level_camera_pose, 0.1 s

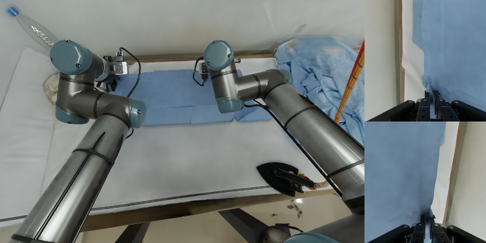R 229 588 410, 39 82 41, -7 -42 90, 10. L -250 586 369, -4 91 41, 7 41 -91, 9. Camera 782, 5 96 29, 100 -5 0
R557647353539582541493458590010 L437647342496591541507541409009

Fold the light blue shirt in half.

R557651357539582541493458591000 L437651347496591541507541409000
